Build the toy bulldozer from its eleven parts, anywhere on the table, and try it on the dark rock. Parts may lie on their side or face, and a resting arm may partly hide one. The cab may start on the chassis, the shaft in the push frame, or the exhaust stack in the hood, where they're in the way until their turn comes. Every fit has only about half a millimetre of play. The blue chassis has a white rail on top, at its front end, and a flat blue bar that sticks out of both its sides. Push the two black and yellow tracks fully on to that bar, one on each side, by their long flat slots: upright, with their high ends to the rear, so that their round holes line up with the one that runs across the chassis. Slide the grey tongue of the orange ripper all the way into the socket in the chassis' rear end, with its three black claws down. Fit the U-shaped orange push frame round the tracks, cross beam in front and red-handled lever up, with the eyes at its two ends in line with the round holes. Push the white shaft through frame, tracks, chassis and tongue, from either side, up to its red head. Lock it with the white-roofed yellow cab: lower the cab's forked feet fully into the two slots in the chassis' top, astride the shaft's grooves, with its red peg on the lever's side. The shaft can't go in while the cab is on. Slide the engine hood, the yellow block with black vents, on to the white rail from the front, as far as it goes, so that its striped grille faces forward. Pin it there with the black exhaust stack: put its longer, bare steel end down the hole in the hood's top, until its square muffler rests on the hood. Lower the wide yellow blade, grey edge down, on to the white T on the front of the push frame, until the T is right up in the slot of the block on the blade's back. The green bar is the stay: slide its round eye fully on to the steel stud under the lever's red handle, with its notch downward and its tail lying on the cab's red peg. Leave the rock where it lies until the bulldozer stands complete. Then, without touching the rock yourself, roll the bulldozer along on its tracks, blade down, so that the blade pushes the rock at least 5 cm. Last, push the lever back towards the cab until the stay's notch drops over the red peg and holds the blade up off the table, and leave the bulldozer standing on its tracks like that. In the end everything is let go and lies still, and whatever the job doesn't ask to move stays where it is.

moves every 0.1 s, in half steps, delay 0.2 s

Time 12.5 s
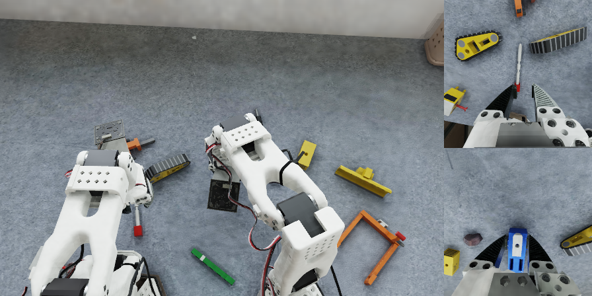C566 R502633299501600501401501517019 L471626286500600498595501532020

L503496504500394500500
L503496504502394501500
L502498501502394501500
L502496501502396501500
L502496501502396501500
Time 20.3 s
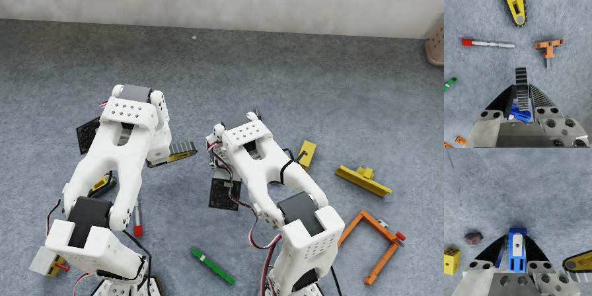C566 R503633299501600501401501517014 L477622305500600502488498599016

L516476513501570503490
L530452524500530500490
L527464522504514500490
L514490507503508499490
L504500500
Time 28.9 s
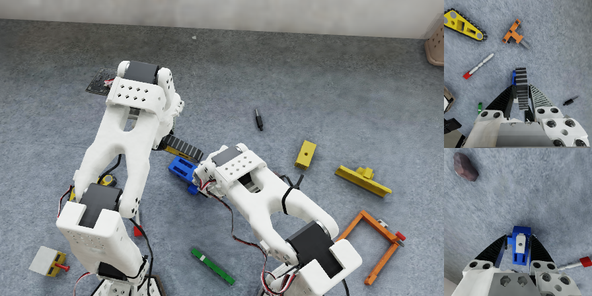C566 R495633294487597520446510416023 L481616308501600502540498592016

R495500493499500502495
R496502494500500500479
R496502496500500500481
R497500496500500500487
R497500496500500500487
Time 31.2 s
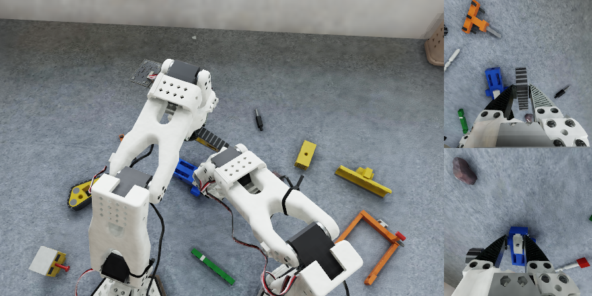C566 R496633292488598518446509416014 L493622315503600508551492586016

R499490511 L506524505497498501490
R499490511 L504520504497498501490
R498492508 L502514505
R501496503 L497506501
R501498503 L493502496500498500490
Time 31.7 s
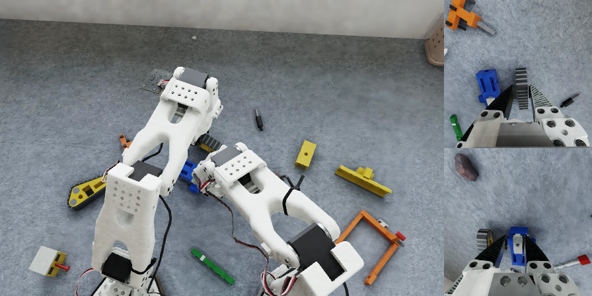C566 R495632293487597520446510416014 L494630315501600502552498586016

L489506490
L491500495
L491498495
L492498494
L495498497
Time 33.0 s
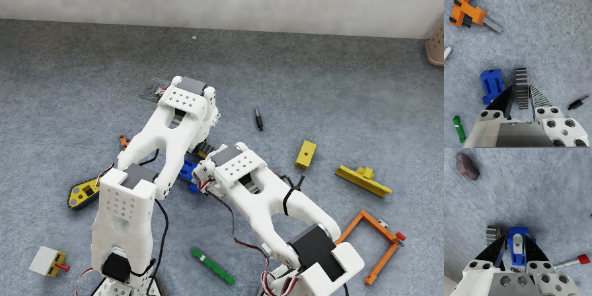C566 R495631293487597520447510416014 L493631312501600501552498586016

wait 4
L499500502500496500490
L496500500500492500490
L496500496497492501490
L496500494497494501490
L496500491
L496502491
L496500494500500500490
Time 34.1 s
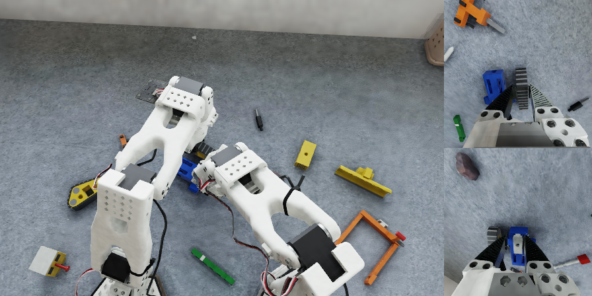C566 R495631293487597520447510416014 L492631311500600500550500587016

L496500494500502500490
L496502491
L494502490
L495502493
L497500496
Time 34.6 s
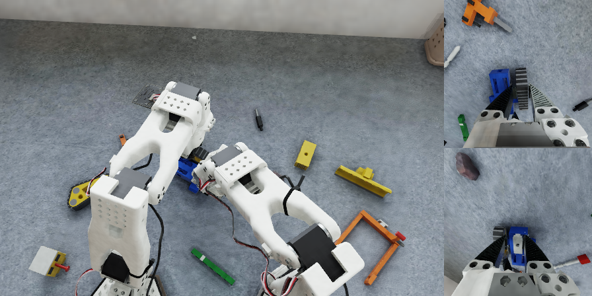C566 R495631293487597520447510416014 L491631310500600501550499587016

hold
hold
hold
L497502496
L496502494
L496502491
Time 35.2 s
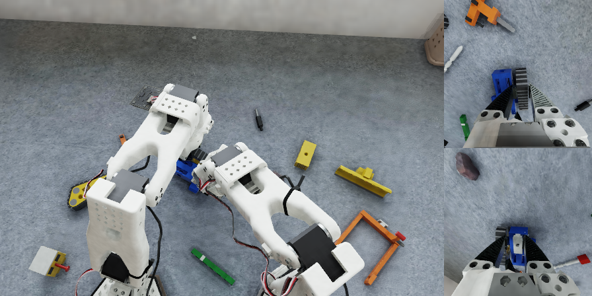C566 R495631293487597520447510416014 L491631309500600501550499587016

L497502492
L496502491
L493502487
L494502490
L496502494
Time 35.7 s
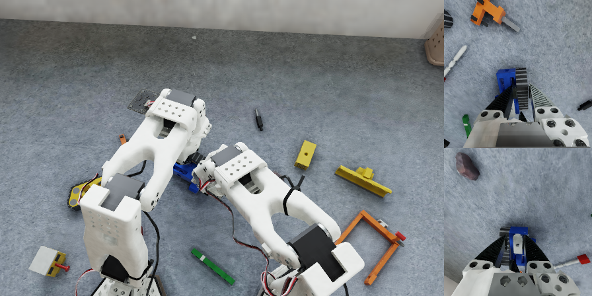C566 R495631293487597520447510416014 L490631308501600503549497587016

L496504494
L496504494
L496504494
L496504494
L496504494
L498502495
L500502496
L499502497
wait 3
L506496505503502499514
L512492511508504497506
L509492505505502498506
L504494500503502499500
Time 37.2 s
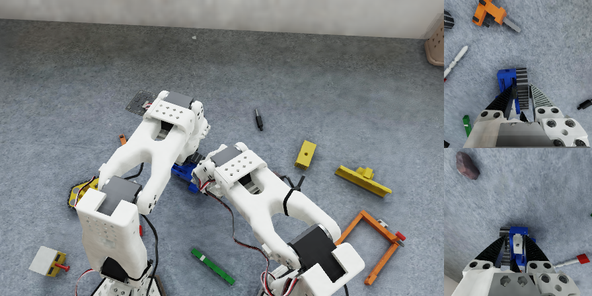C566 R495631293487597520447510416014 L489631307500600501550499587023

L503480504505500498500
L501464512509498496500
L475472510505506498509
L445488508500514500509
L432496506496516500506
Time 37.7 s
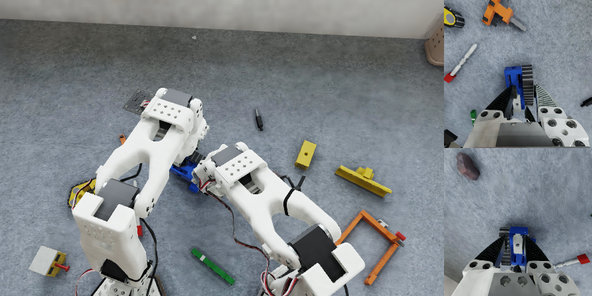C566 R495631293487597520447510416014 L487627306500600499553501585025

L459498506498510499500
L459496502501508498510
L444496496499514497510
L432494493497512496507
L460494500501508498500
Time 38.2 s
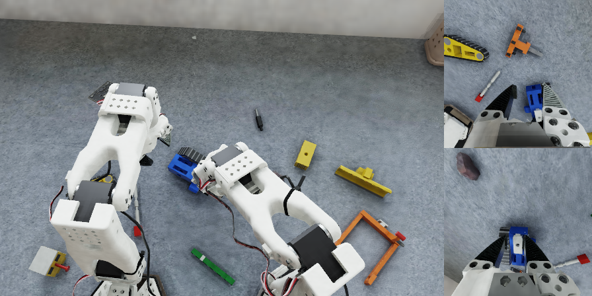C566 R495631293487597520447510416014 L471627304500600491563507577039

L461496494502508496508
L452498485500512496508
L446498482500508496506
L459496488502508496500
L470506494504508497500
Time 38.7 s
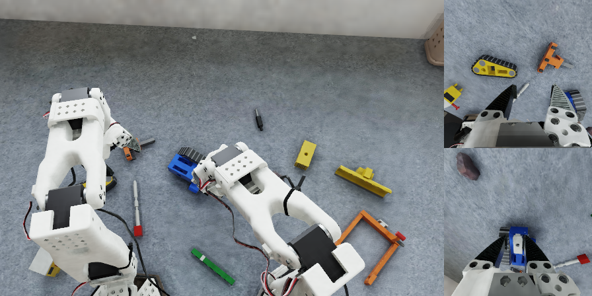C566 R495631293487597520447510416014 L459627298504599485571508569048

L479514498505510498500
L484516501505508498500
L487514504504506500500
L488512505504506500500
L488510505504506500500
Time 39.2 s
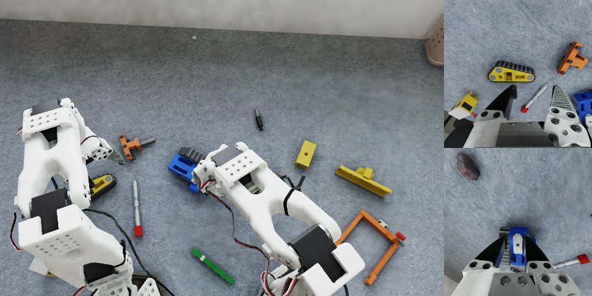C566 R495631293487597520447510416014 L454630295506598483577506564048

L488510505506506501500
L488512505506504501500
L492508507
L494504508
L495504511505500503500
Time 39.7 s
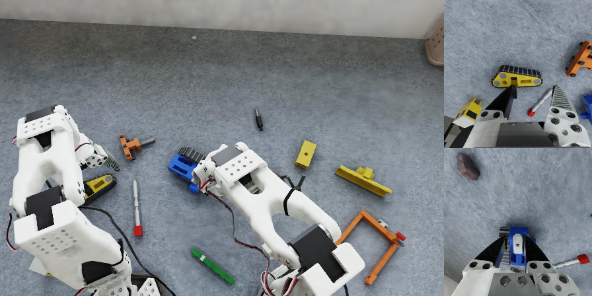C566 R495631293487597520447510416014 L452632294508598482580504560048

L496504512505500503500
L496502512505500503500
L495500513507500504500
L495500513507500504500
L495500513507500504500
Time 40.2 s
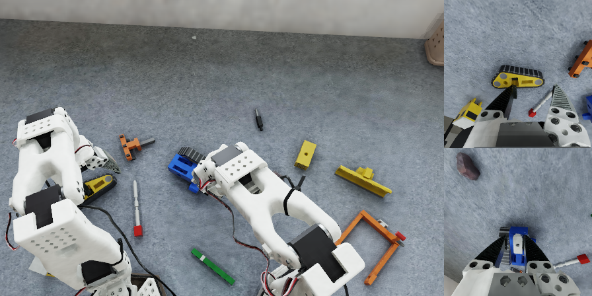C566 R495631293487597520447510416014 L452633293508598481580505560048

L496500507
L496500507
L498498504
L498498504
hold
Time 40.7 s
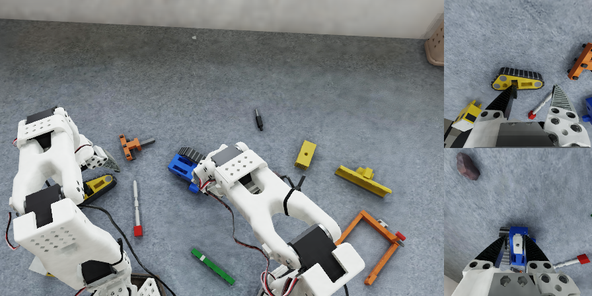C566 R495631293487597520447510416014 L452633294508598483580504560048

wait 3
L500508500
L498516499
L501516494
L502514492
L503516490
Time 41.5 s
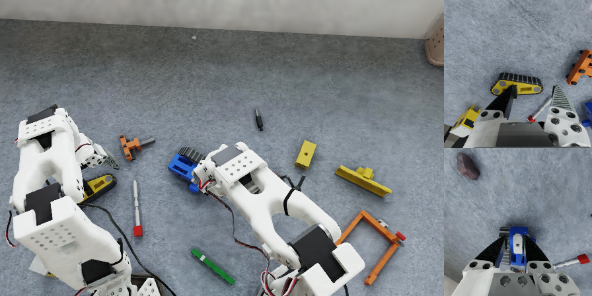C566 R495631293487597520447510416014 L451634295506599486580503560048

L502512492
L502510492
L506504496498498499495
L509500500497498501495
L507500499498500499460
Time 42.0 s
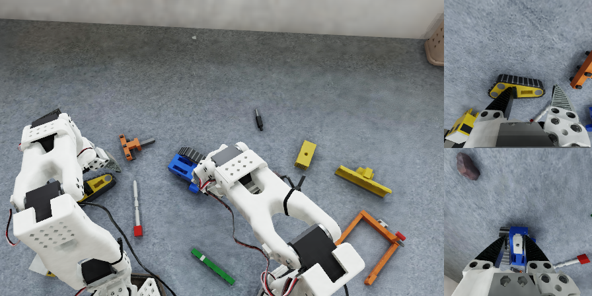C566 R495631293487597520447510416014 L451636295506599486580503560048

L504502497496500498460
L504500497498498499463
L504502497498498499463
L504502496496500498463
L504502496
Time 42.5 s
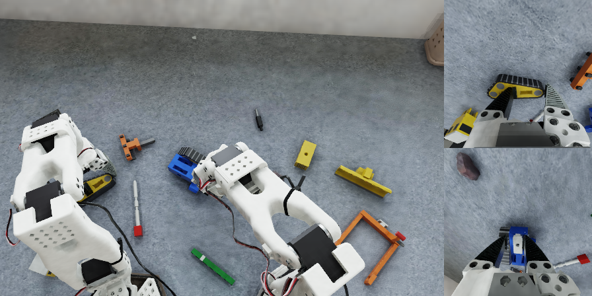C566 R495631293487597520447510416014 L451636295506599486579504562038

hold
hold
hold
L496486503502498501490
L492472507505496503490
L491474509521500508490
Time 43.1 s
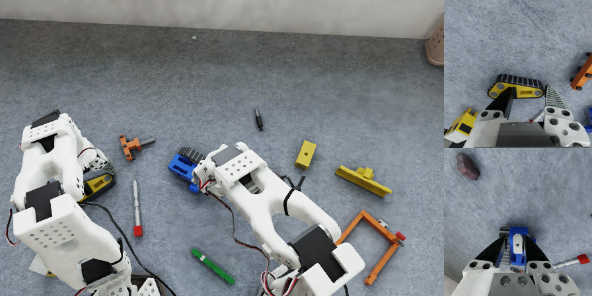C566 R495631293487597520447510416014 L452636294507599484578504562039

L492480512535508515490
L494490508535510515490
L491492509535508515490
L488492514536506518490
L488492514536506518490
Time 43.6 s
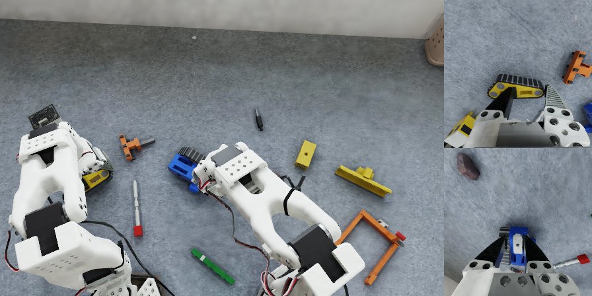C566 R495631293487597520447510416014 L451633297496600508581498559039

L489490517536508518490
L486488520537506521490
L486490520537506521490
L487494516535506520490
L489496512534506522490
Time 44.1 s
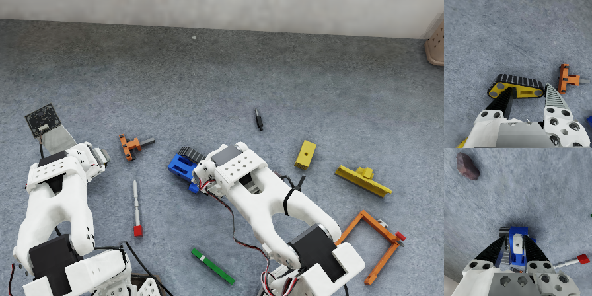C566 R495631293487597520447510416014 L448631302482590540585494552039

L489494512534506522490
L487494513534504522490
L487494513533504523490
L486496511531502522490
L487500509531502522490
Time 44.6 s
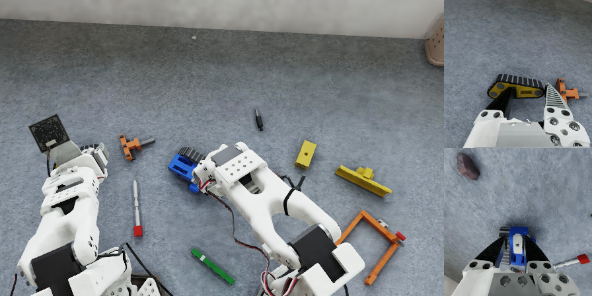C566 R495631293487597520447510416014 L446629307470567567589494545039

L486500511531502522490
L487502509531500522490
L490504506530500524490
L491506504530500524490
L491506504521500517490
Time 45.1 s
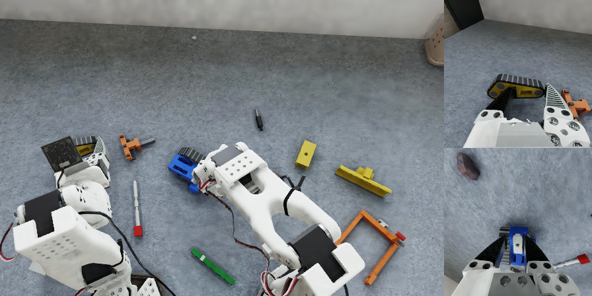C566 R495631293487597520447510416014 L445631309462541583591499542039

L492508503507498508490
L490500502504498504490
L492500503
L492500503
L493502501
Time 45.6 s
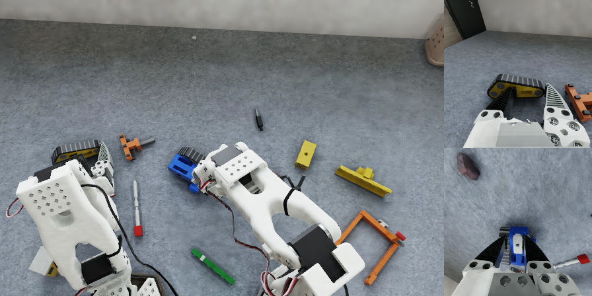C566 R495631293487597520447510416014 L444634310461532586591501541039

L493502501501498503490
L491500500
L494498499
L493496501
L493498501
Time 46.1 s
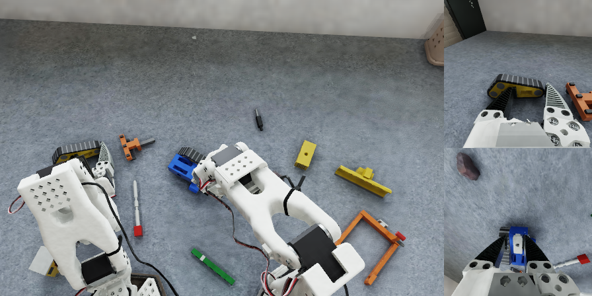C566 R495631293487597520447510416014 L444634310461531586591501541039

L493498501
L491498500
L496498500
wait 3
L498500499500500500514
L501500498498500499500
L501500498498500499506
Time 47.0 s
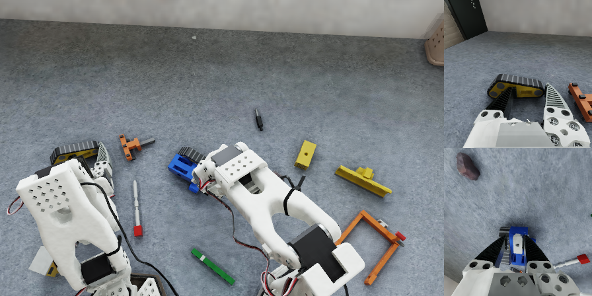C566 R495631293487597520447510416014 L444634310459531586591501542039

hold
L502504496
L502502496
hold
hold
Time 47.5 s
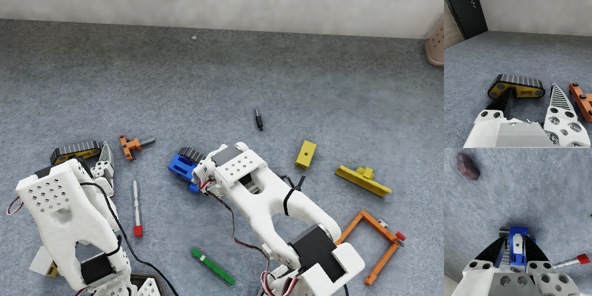C566 R495631293487597520447510416014 L444635310459532586591501542046

L499498497
L497494496501498503500
L504494484499498502500
L512496472496500500500
L506482479483500494495
L502468487473498486495
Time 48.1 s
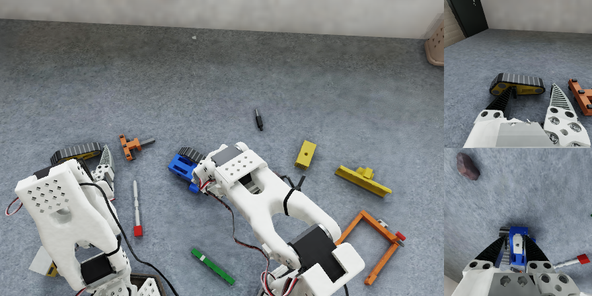C566 R495631293487597520447510416014 L445635306459534585590502542046

L504468484468498484491
L506474474464496482493
L506480465464496482490
L505482462466494483493
L505490464468494484492
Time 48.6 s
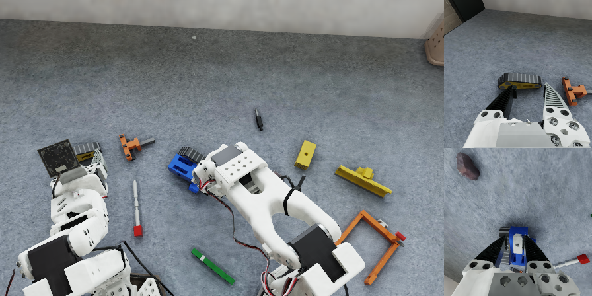C566 R495631293487597520447510416014 L446628302464561570590502544034

L504494466470494485495
L488496487472490484500
L477498511473488482500
L473500522470490480500
L472496529470492480500
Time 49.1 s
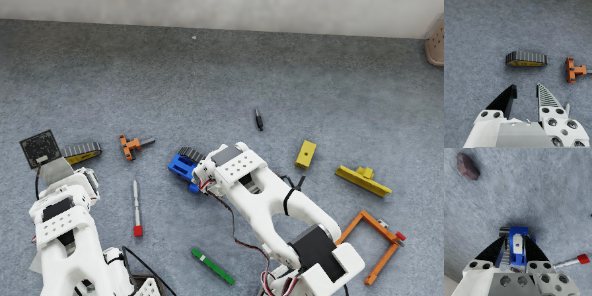C566 R495631293487597520447510416014 L445628295472584546587502549027

L473496531471494481500
L475496532473494482500
L474496529473494482500
L475494528477494484500
L483496521487496491500
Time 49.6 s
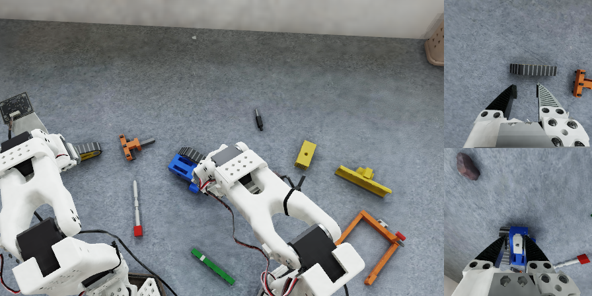C566 R495631293487597520447510416014 L439628302488598518586501552027

L485498517488496492500
L486498515485496490500
L486496515488496492500
L488496514492496494500
L490498511493496496500
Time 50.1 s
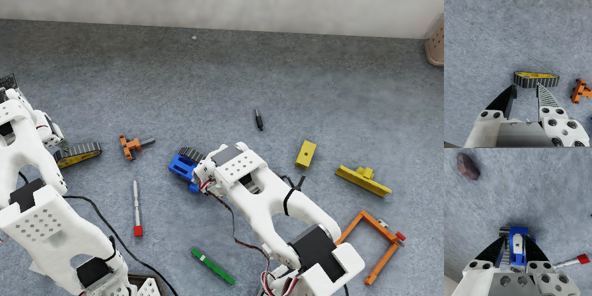C566 R495631293487597520447510416014 L436627306498600503585500553027

L494498508498460499500
L498500504504422502500
L499500502504410502500
L502500501503408499500
L500498504503408499500
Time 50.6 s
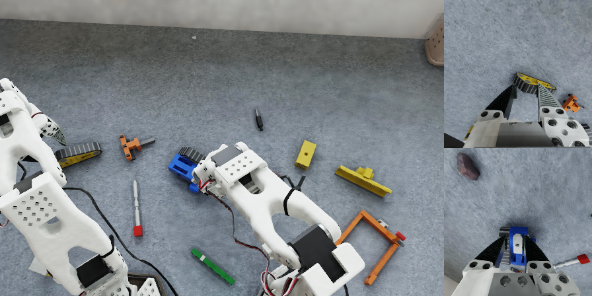C566 R495631293487597520447510416014 L435627306500600499553500585027

L502498505503410499500
L503498504503410499500
L503498504503410499500
L504504504500450500500
L505510503498490499500
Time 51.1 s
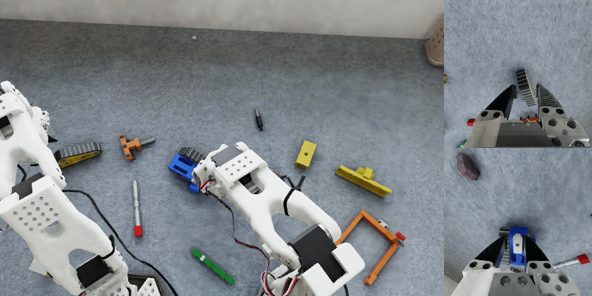C566 R495631293487597520447510416014 L434627306500600499468501595027

L504508504
L504504504
L504500504
L505502503
L503502504
L504502504
L503502504
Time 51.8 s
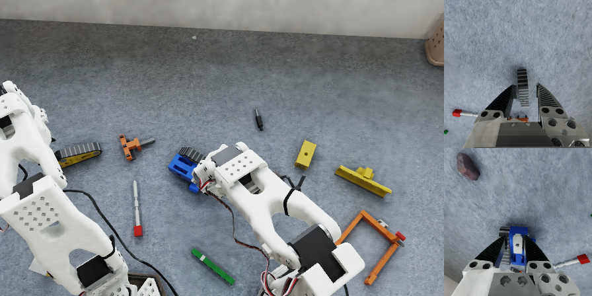C566 R495631293487597520447510416014 L434627307500600500463500593027

hold
hold
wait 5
L504506497500496500500
L504512496500492500500
L504510496498494499500
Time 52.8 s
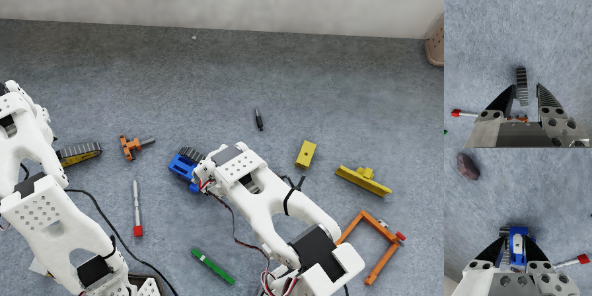C566 R495631293487597520447510416014 L434628307500600500462500593027

L501506498
L500506500504500502500
L501510498502500501500
L502508496498500499500
L499500502498500499493
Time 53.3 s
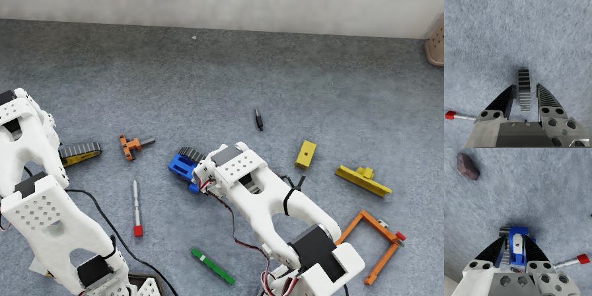C566 R495631293487597520447510416014 L435632306501600499460501592027

L498496504500500500493
L498496504500500500476
L500498500500500500479
L500500500500500500486
L500498500500500500486
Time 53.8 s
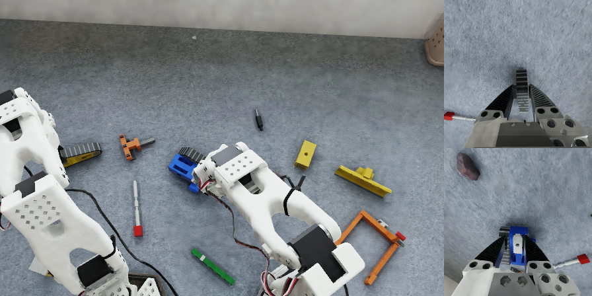C566 R495631293487597520447510416014 L435631307500600500460500592016

L500498500500500500486
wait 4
L500488500
L499476502
L522452505502514501490
L547434508502528501490
L564454506502534501490
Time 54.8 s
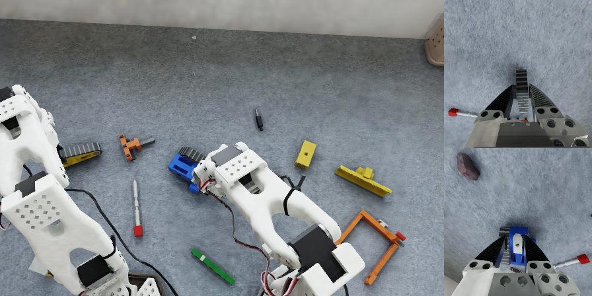C566 R495631293487597520447510416014 L437628306502600497462503592016

L567484500502534501490
L550500494498526499490
L549500491500526500490
L560498488502532501490
L547500490500528500490
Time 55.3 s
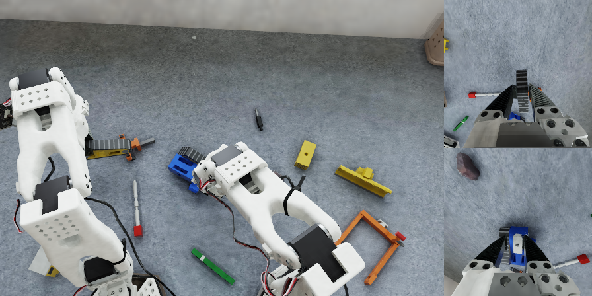C566 R495631293487597520447510416014 L452622306501600497487503599016

L544502484500526500490
L556500479500532500490
L541498485500526500490
L537500480500526500490
L553500471502534501490
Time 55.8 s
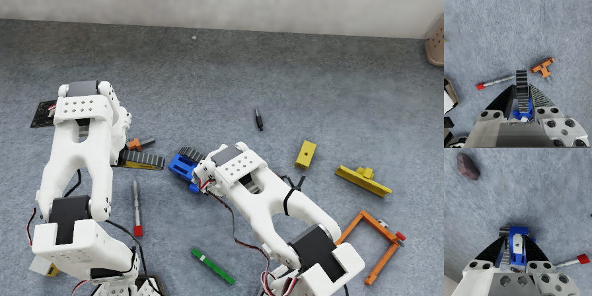C566 R495631293487597520447510416014 L465622303500600496513504599016

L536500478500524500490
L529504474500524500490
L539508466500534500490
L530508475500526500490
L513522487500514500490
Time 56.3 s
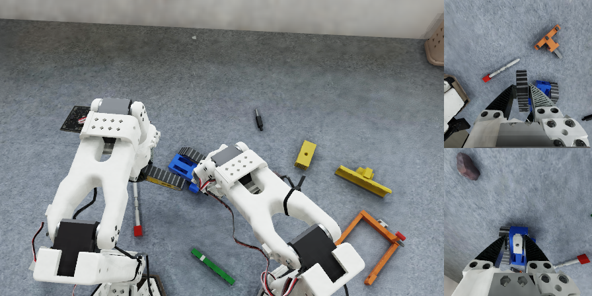C566 R495631293487597520447510416014 L476622295499600495538505592016

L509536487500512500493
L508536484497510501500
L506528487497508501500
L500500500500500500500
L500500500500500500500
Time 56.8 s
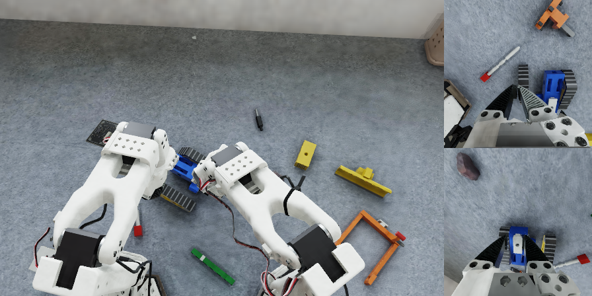C566 R495631293487597520447510416014 L479629293499600496547504588000

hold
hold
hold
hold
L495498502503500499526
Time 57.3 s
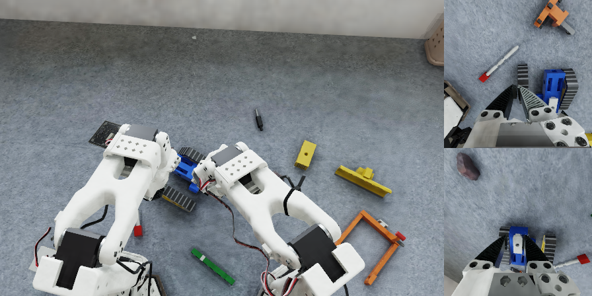C566 R495631293487597520447510416014 L479629293499600496547504588000

L489494504505502498526
L487494504507502499520
L489496504505500498505
L493500501
L496506498500498500500
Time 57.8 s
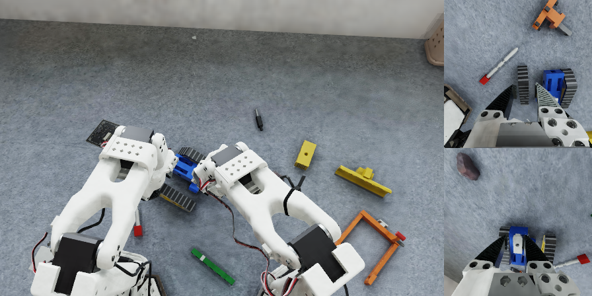C566 R495631293487597520447510416014 L478628293500600499549501587025

L496504498
hold
hold
hold
hold
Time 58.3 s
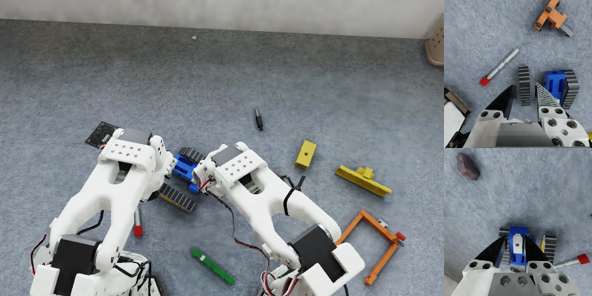C566 R495631293487597520447510416014 L478629293500600499549501587025

L496506500
L496512503
L497512501
L500508500
L499510497
L500508500
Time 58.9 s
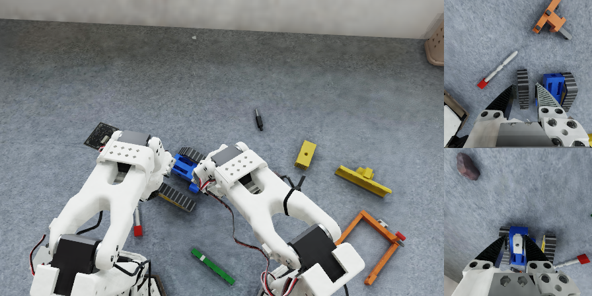C566 R495631293487597520447510416014 L477630293500600501548499588025

L498508499
L502504501497500501495
L505500503497500501495
L505498503500500500476
L503498504500500500479
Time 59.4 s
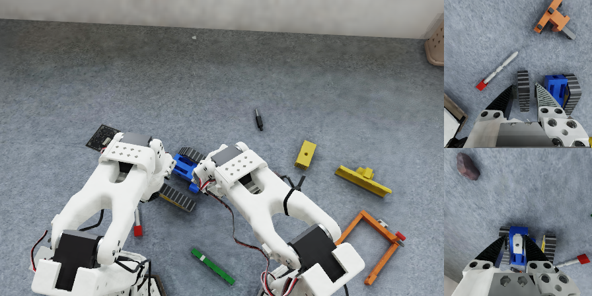C566 R495631293487597520447510416014 L477631293500600500548500588022

L502498501500500500486
L502500501500500500486
L502500501500500500486
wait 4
L497488501500498500490
L494476504503496499490
L503490499500500500490
L510506494497504501490
